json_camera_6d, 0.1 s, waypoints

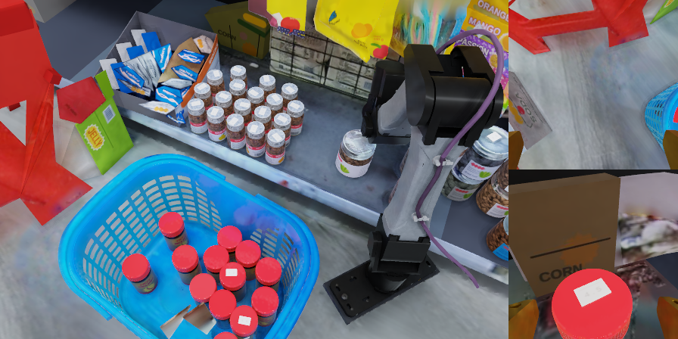R 381 -179 895, 74 -37 56, 64 63 -43, 76. L -472 64 457, -21 13 97, 91 -34 25, 93. Camera 735, 0 -57 -82
{"right": {"position": [0.381, -0.179, 0.895], "rotation": [0.193, -0.682, -0.705, 0.644, 0.630, -0.434], "gripper": 0.076}, "left": {"position": [-0.472, 0.064, 0.457], "rotation": [-0.364, -0.930, 0.043, 0.906, -0.343, 0.246], "gripper": 0.093}}

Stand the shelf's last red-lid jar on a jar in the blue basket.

{"right": {"position": [0.385, -0.175, 0.907], "rotation": [0.190, -0.702, -0.686, 0.643, 0.617, -0.453], "gripper": 0.077}, "left": {"position": [-0.472, 0.064, 0.457], "rotation": [-0.364, -0.931, 0.043, 0.907, -0.343, 0.246], "gripper": 0.093}}
